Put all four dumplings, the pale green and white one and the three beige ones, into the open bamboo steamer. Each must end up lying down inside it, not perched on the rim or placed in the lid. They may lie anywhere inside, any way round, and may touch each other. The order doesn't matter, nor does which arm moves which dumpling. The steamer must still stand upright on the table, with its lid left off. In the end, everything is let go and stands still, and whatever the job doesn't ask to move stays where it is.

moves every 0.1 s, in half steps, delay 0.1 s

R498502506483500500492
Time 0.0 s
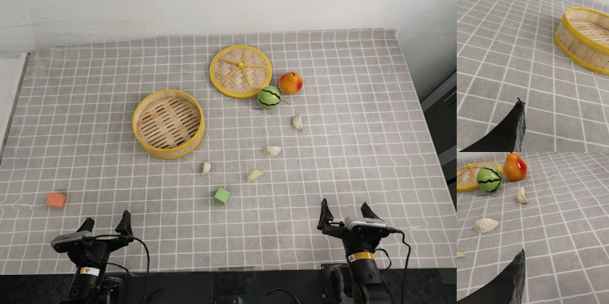C567 R572690297501540592599513493100 L421692290499540592596476511100

R496504511466498499492
R495502521456496498488
R495500528454496497491
R491502537453494496488
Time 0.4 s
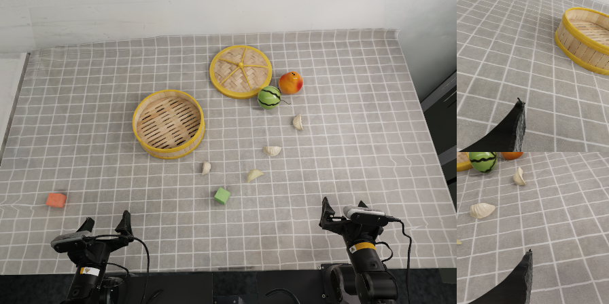C567 R572691300501559581599511491085 L421692290499540592596476511100

R490506543453494496491
R484508552451492496488
R484510558451492496491
R484510571453492495500
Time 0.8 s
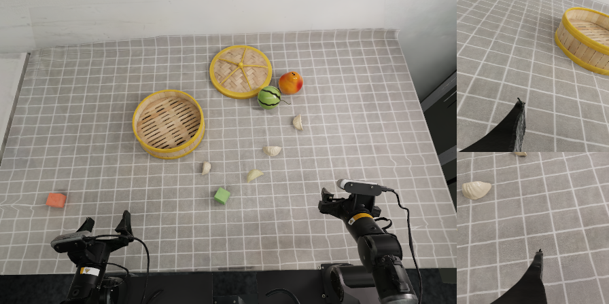C567 R569693309499582558599507492068 L421692290499540592596476511100

R482512576456490493500
R484512560468492495500
R483512562472492497500
R481514568472492497500
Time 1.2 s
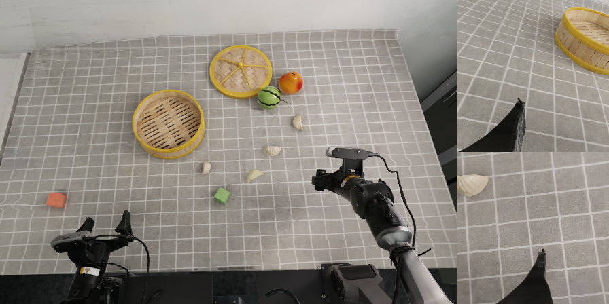C567 R567695319499591541600504494068 L421692290499540592596476511100

R480514578472490497500
R485510556480492497500
R483512556482492498500
R481512563482494498500
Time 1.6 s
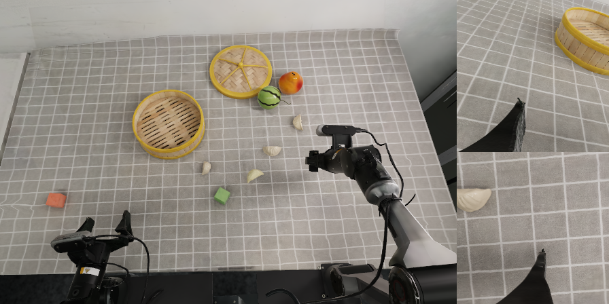C567 R565697330499596529600502498068 L421692290499540592596476511100

R478514577480492497500
R482512559484494499500
R482512559486494497500
R480514565488494498500
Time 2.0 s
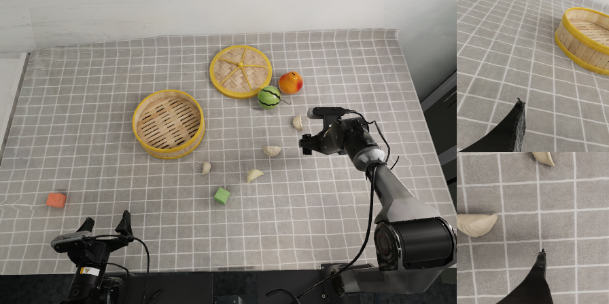C567 R562700342500598521600500500068 L421692290499540592596476511100

R478514577487492500500
R482510557490494499500
R482510557490494499500
R481512561492494499500
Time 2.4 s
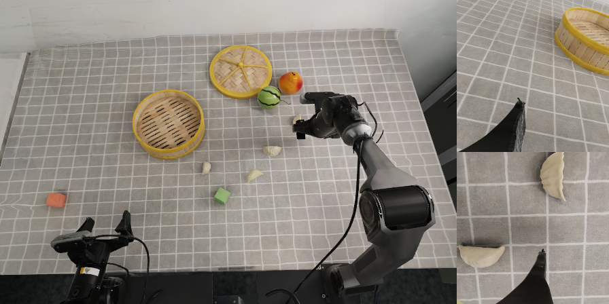C567 R559702354500599516600500502068 L421692290499540592596476511100

R482512564494494500500
R484510554494494500500
R486506533496494501500
R489506526496496501500
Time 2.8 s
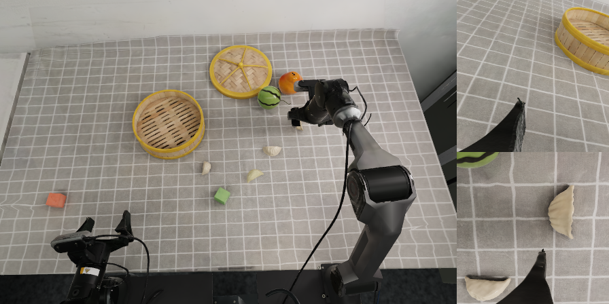C567 R557704364499599514600500504068 L421692290499540592596476511100

R490506524
R490504524497496501500
R489504520
R490502516
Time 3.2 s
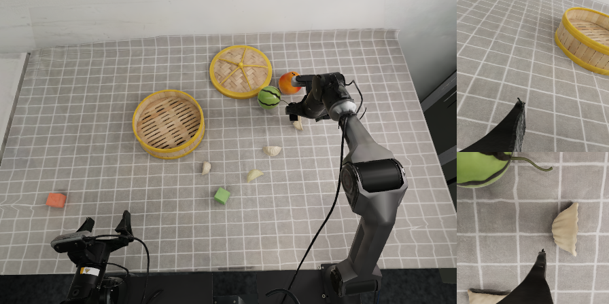C567 R556705368499599513600501505068 L421692290499540592596476511100

R490502516
R490502516
R490502516500496500500
R492502510
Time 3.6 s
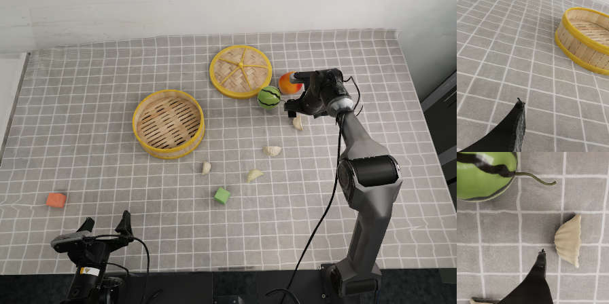C567 R555705371499599513600501505068 L421692290499540592596476511100

R494502504
R496500501
R496500501
R496500501
R496500499
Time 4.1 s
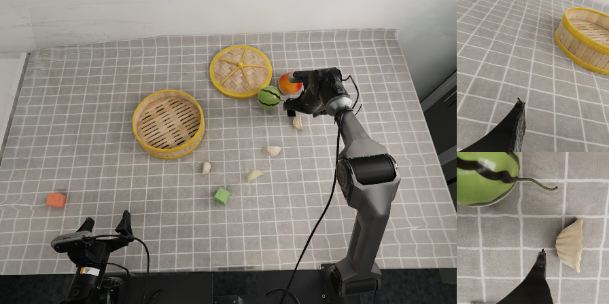C567 R555706372499599513600501506068 L421692290499540592596476511100

hold
hold
hold
hold
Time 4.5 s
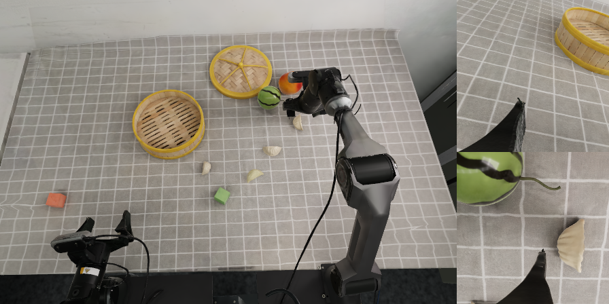C567 R555706371499599513600501507068 L421692290499540592596476511100

hold
R499526497
R496550494500498500500
R496562492496498499495
R497560497494498498495
R500544500496500499490
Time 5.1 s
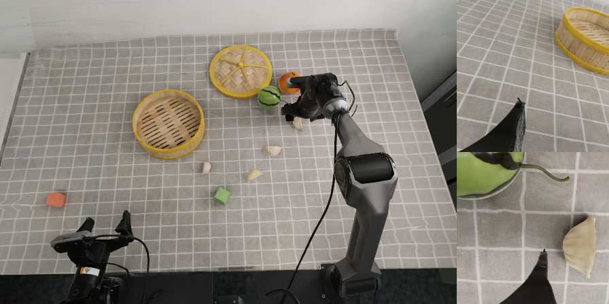C567 R554713370499600510600500508064 L421692290499540592596476511100

R502532501498500499490
R501522503500500500490
R501518503500500500490
R502514501500500500490
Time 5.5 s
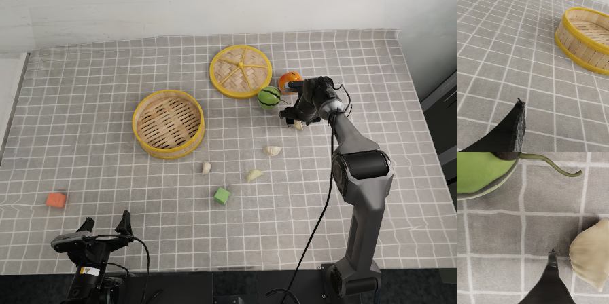C567 R554717369499600508600500508046 L421692290499540592596476511100

R501508503500500500490
R501506503502500501490
R501504503502502501490
R503502503502502501490
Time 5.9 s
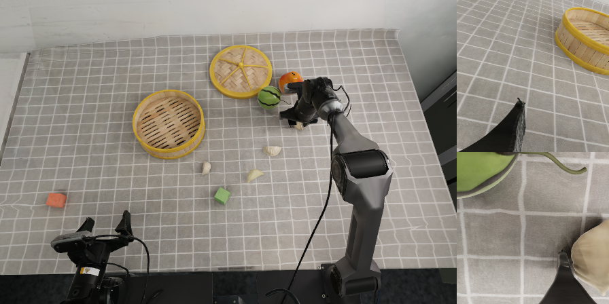C567 R554718369499600507600500508033 L421692290499540592596476511100

R501502503502502501490
R502502501500500500490
R502502501500500500490
R503502499500500500490
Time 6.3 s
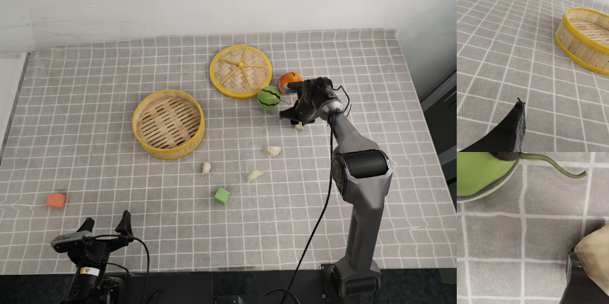C567 R554718370499600508600500508018 L421692290499540592596476511100

R501502498500500500491
R500502500500500500492
R500500500500500500495
R500500500500500500495
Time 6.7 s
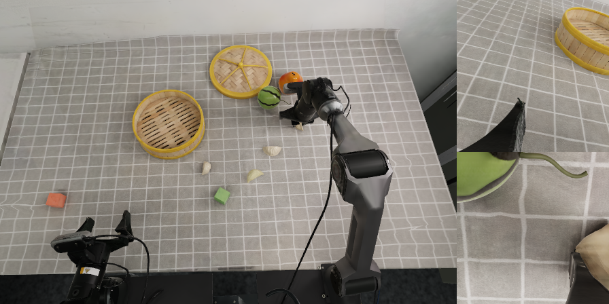C567 R554718370499600508600500508017 L421692290499540592596476511100

R496462499506500500505
R494424500515498501500
R474392502522494503500
R453374503528490505500
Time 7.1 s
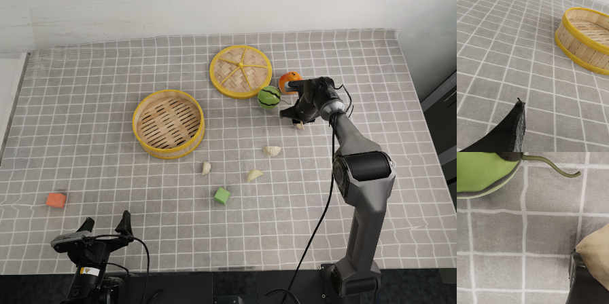C567 R553710370498599514600501509017 L421692290499540592596476511100

R458410500520492505500
R476452496510494501500
R492482497
R501490498
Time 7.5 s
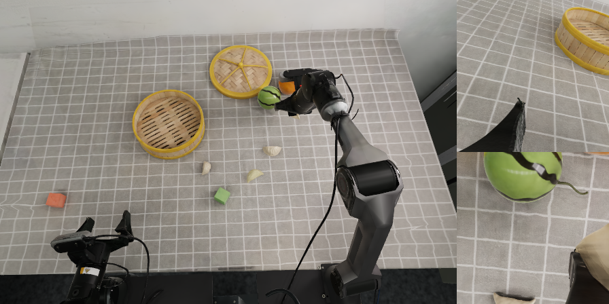C567 R547700370496598522599502513017 L421692290499540592596476511100

R503490499
R503490499
R501490498
R500494500
hold
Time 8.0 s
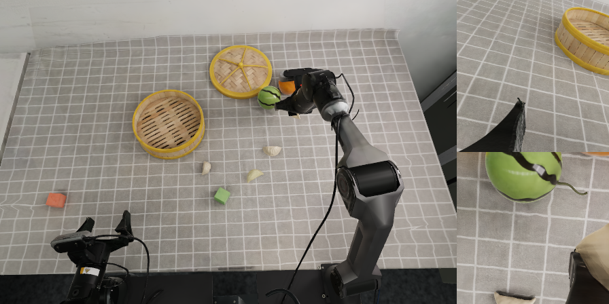C567 R547699370495597522599502513017 L421692290499540592596476511100

hold
hold
R484468499508494501500
R469438498516488501500
R444440498516480501500
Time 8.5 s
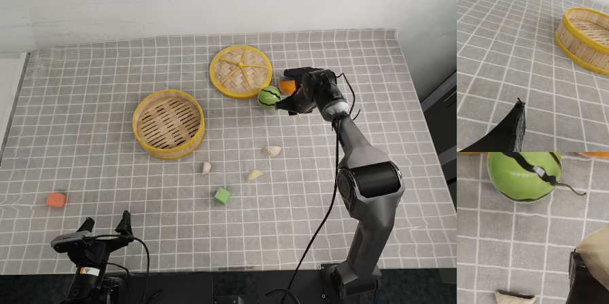C567 R545694370494596526599502516017 L421692290499540592596476511100

R423456497515472501500
R412474497511468499500
R438484502509478499500
R437486504509480499500
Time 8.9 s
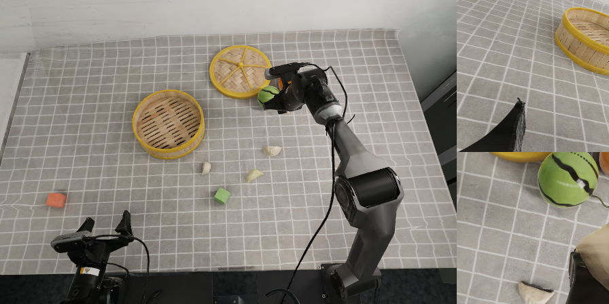C567 R534690369490595530596500530017 L421692290499540592596476511100

R427492503508478501500
R416496503509472499500
R435502503506478500500
R433506505506478500500
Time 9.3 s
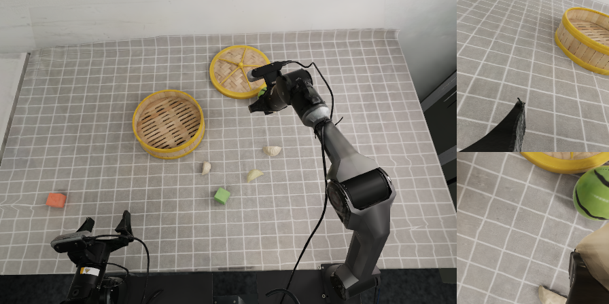C567 R522688367487594531591499542017 L421692290499540592596476511100

R424504506508478501500
R413502506510474501500
R430502506508480501500
R430502506510480501500
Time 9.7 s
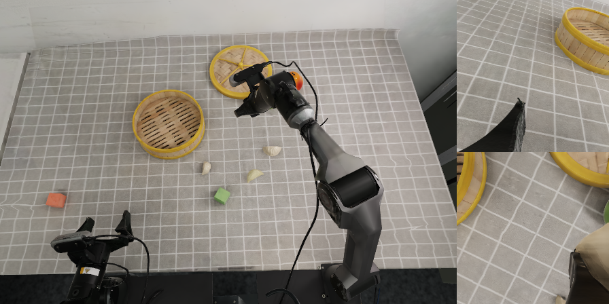C567 R512688367484593532585498552017 L421692290499540592596476511100

R422502507512478502500
R411502507512476502500
R430502508510482501500
R430502506511482504500
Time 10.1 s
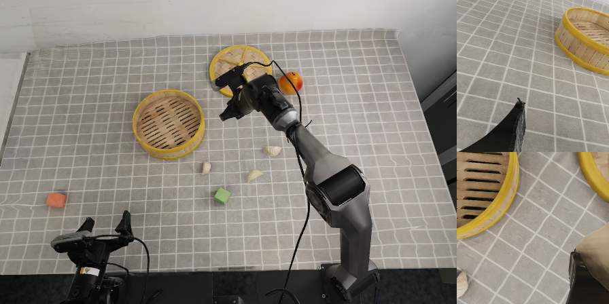C567 R499689366479592533579496562017 L421692290499540592596476511100

R422502505511480504500
R411502506513476505500
R430502506511482504500
R429504503511482504500
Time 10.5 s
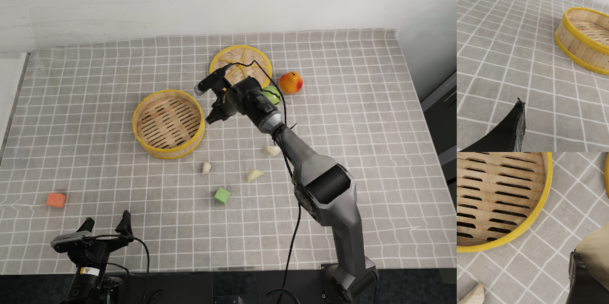C567 R489689365475591534572494569017 L421692290499540592596476511100

R420504504513480505500
R408502504517478506500
R429502503513482505500
R429510503511484504500
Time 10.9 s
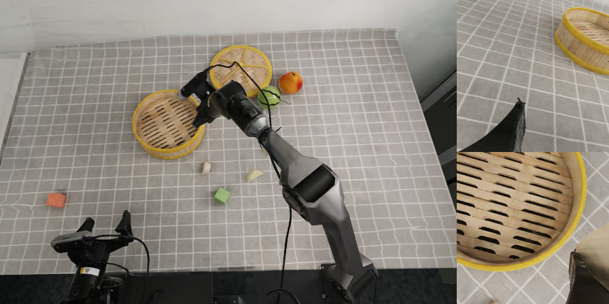C567 R476690364469588536564491576017 L421692290499540592596476511100

R424518506513482505500
R416524505513480505500
R434522501509484503500
R453532501506490502500
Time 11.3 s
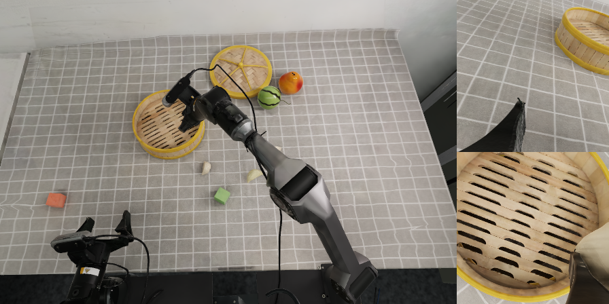C567 R467693364466586537558488581017 L421692290499540592596476511100

R469540504504492499500
R475542506503494499500
R477540507503494499500
R479528506
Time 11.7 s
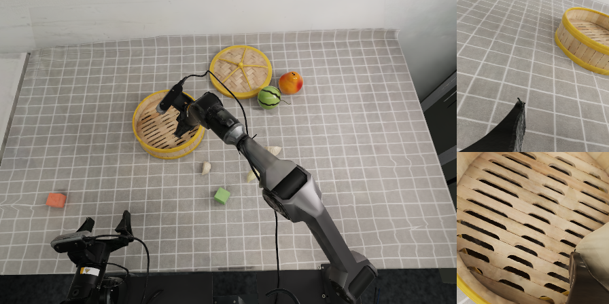C567 R464700364466587535555488582017 L421692290499540592596476511100

R484522505
R485518506504498501500
R487518506
R490524505500498500500
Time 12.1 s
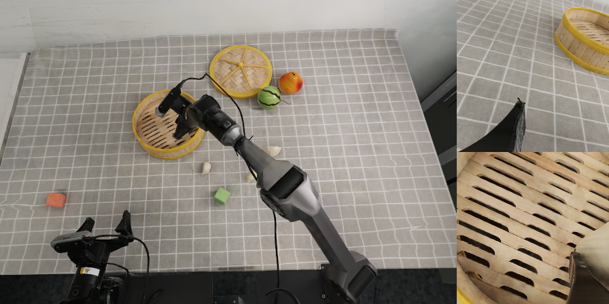C567 R463703364466588535555488583017 L421692290499540592596476511100

R490526505
R492524506501498498500
R492518506
R492510504502498501524
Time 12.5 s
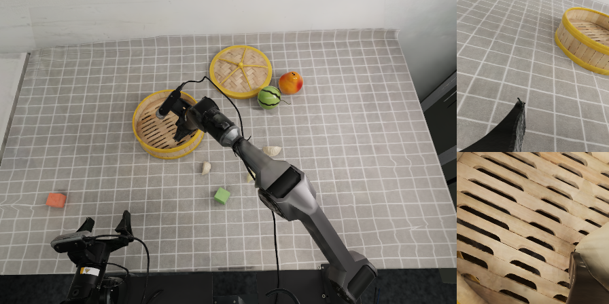C567 R463706364467588534554488583017 L421692290499540592596476511100

R495506502502498501524
R495506502502498501514
R495506502
R495504502
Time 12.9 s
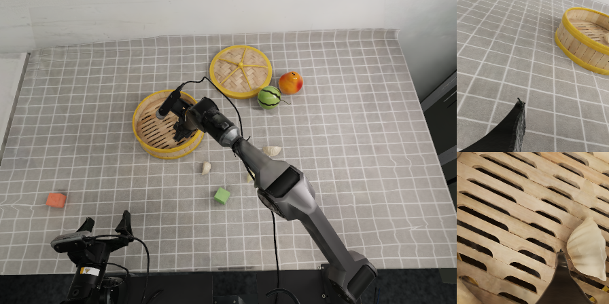C567 R463706364467588534554488583040 L421692290499540592596476511100

R495504502
R495504502
R495504502
R496500501
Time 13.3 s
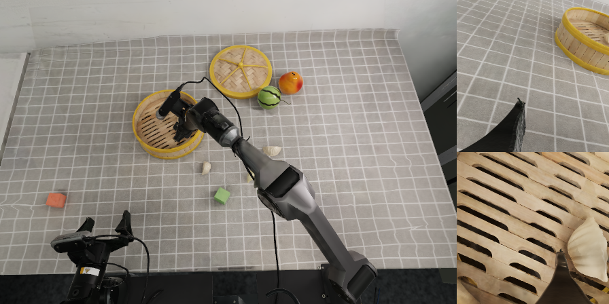C567 R463707364467588534554488583040 L421692290499540592596476511100

hold
R497496501
R499496502
hold
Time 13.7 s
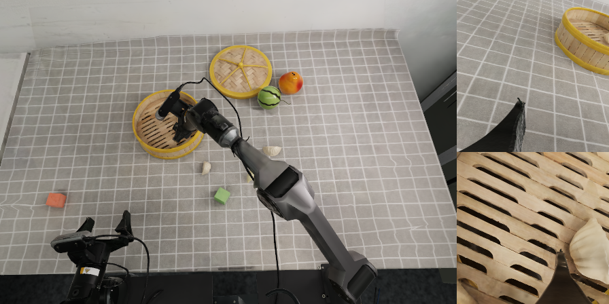C567 R462707364467588534554488583040 L421692290499540592596476511100

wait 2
R506470496 L505502504487504500492
R510440491 L511504506475506498492
R513430487 L514500509473508497500
R529428470 L517496512473508497491
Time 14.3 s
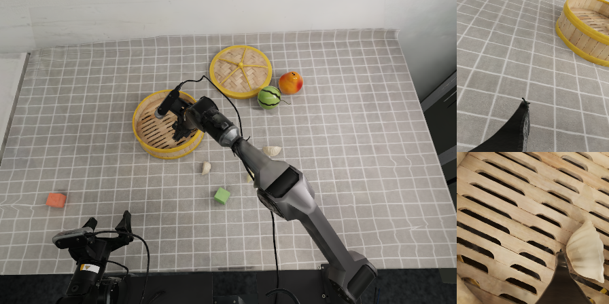C567 R462702364466588535554488583040 L422693290502549587597477511093

R545438454 L519500513471510498491
R555450443 L521502512469512498495
R541466459 L518500508478510497500
R543476455 L521502512478510497492
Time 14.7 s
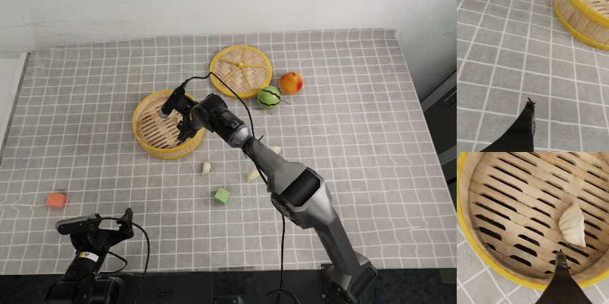C567 R469692357467588534554488583040 L424693292506562578597478510084

R550480447 L525504513475510498492
R559482440 L528504516473512499495
R545482454 L521500512480508497500
R546484452 L521502513478508501491
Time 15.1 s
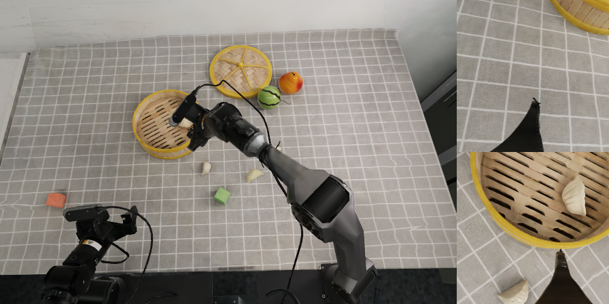C567 R477689349467588534554488583040 L428694294511572569597478507076

R552488446498500499500 L526504517474512502492
R561488439 L533506520470512500500
R546490452 L524504517478510501500
R548492453 L530504517478510501500
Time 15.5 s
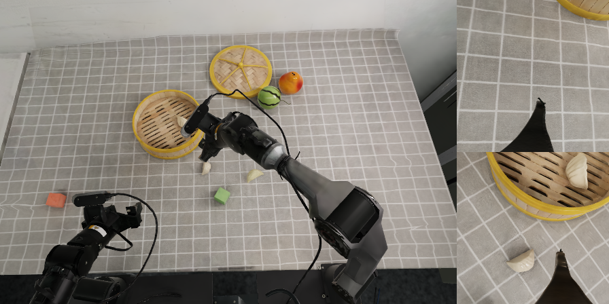C567 R486687340467588534553488584040 L432695297514580558598480504069

R554492447 L535506521476510502500
R562494437 L542506525472512503500
R548494451 L529504520478508501500
R548494451 L533506522478510503500
